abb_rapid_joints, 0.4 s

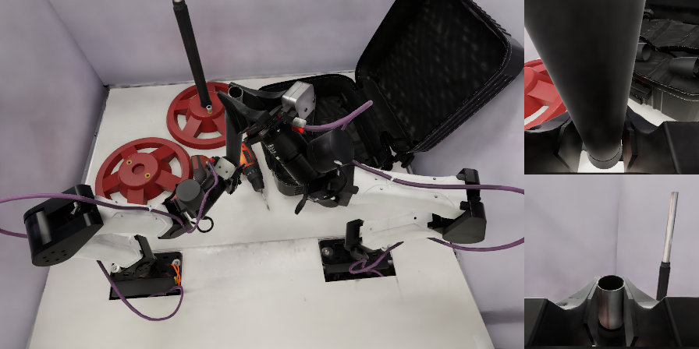R joints 74 61 58 42 22 -19, 164 1 514, 56 59 57, 71 -71 4, 23. L joints -63 77 18 62 -25 13, 236 20 173, 79 -61 3, -59 -78 -20, 35. Camera -200 -33 870, 49 -2 -87, -7 -100 -2
T_ROB_R: MoveAbsJ [73.5,61.0,57.5,41.9,22.2,-19.1], vmax, fine, tool0;
T_ROB_R: g_MoveTo 23.2;
T_ROB_L: MoveAbsJ [-63.3,77.4,17.5,61.7,-25.2,12.9], vmax, fine, tool0;
T_ROB_L: g_MoveTo 34.9;

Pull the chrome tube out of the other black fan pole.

T_ROB_R: MoveAbsJ [74.3,61.1,63.7,36.2,22.9,-19.7], vmax, fine, tool0;
T_ROB_R: g_MoveTo 0.0;
T_ROB_L: MoveAbsJ [-63.3,77.4,17.6,61.4,-25.2,12.8], vmax, fine, tool0;
T_ROB_L: g_MoveTo 0.0;
